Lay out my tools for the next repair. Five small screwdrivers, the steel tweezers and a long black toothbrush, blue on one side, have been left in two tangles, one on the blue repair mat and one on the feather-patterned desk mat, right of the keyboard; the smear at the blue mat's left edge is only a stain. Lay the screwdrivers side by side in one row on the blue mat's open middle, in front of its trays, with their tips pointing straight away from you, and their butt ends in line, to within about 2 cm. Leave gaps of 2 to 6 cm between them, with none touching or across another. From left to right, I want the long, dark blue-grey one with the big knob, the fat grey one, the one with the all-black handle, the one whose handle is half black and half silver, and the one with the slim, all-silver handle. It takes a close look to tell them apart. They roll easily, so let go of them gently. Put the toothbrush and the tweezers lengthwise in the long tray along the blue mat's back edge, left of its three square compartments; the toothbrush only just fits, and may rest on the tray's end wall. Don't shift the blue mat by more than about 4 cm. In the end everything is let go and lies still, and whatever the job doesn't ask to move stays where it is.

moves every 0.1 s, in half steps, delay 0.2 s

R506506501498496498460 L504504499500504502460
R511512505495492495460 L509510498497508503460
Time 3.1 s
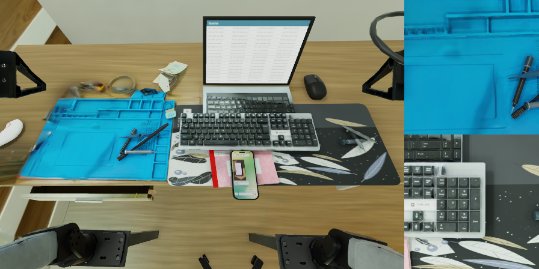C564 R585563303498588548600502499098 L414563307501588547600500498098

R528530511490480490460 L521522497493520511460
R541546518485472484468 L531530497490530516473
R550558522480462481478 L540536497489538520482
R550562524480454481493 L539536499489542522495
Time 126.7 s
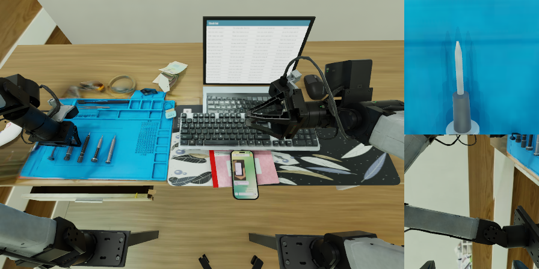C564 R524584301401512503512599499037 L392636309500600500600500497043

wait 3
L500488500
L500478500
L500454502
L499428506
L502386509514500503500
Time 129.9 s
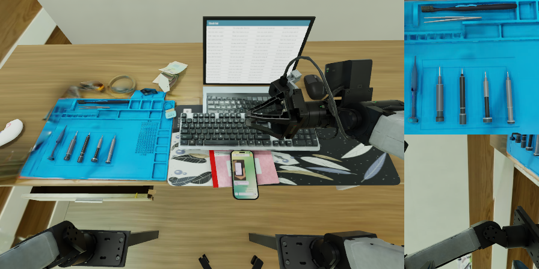C564 R524584301401512503512599499037 L406558299502582557600499497043

L497500505
L497502503
L498502502
hold
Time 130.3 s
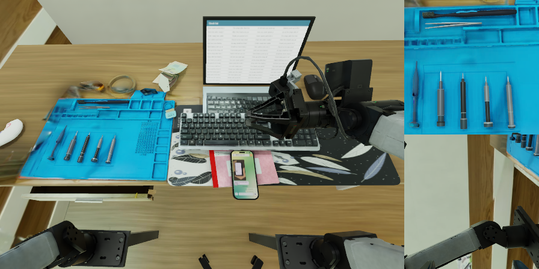C564 R524584301401512503512599499037 L406557300502581558600500497043

hold
hold
hold
hold
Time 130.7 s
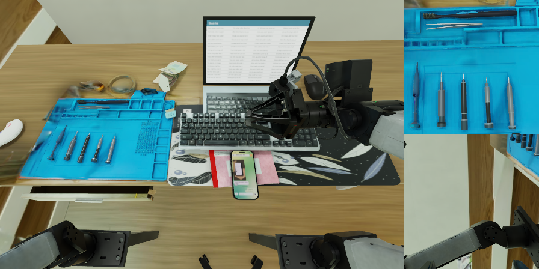C564 R524584301401512503512599499037 L406557300502581558600500497043

hold
hold
hold
hold
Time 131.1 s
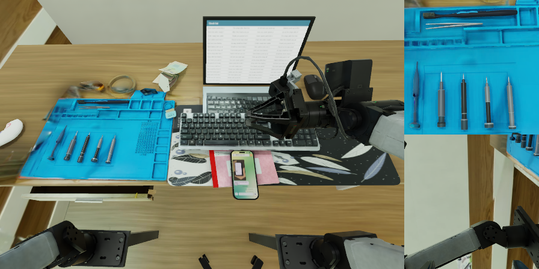C564 R524584301401512503512599499037 L406557300502581558600500497043

hold
hold
hold
hold
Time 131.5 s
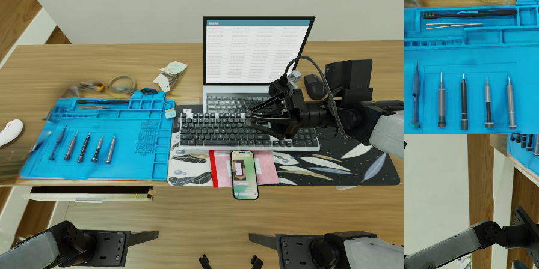C564 R524584301401512503512599499037 L406557300502581558600500497043

done
